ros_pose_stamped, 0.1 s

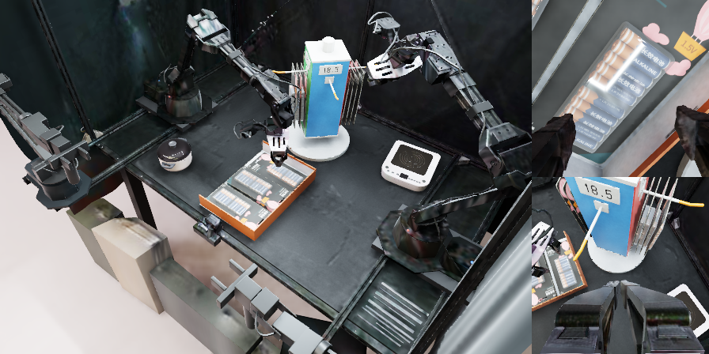R 131 -190 355, 23 55 -81, 92 -40 -1, 0. L -27 0 85, 1 3 -100, 77 63 3, 55. Camera -758 -557 963, 53 44 -73, 64 -77 0
right_pose: {position: {x: 0.1310, y: -0.1899, z: 0.3545}, orientation: {x: -0.795, y: -0.521, z: -0.258, w: 0.174}}
right_gripper: {position: 0.0000}
left_pose: {position: {x: -0.0269, y: 0.0004, z: 0.0854}, orientation: {x: -0.427, y: -0.904, z: -0.018, w: 0.002}}
left_gripper: {position: 0.0547}

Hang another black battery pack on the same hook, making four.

right_pose: {position: {x: 0.1309, y: -0.1900, z: 0.3546}, orientation: {x: -0.795, y: -0.521, z: -0.258, w: 0.174}}
left_pose: {position: {x: -0.0274, y: 0.0002, z: 0.0918}, orientation: {x: -0.629, y: -0.777, z: -0.010, w: 0.002}}
left_gripper: {position: 0.0552}
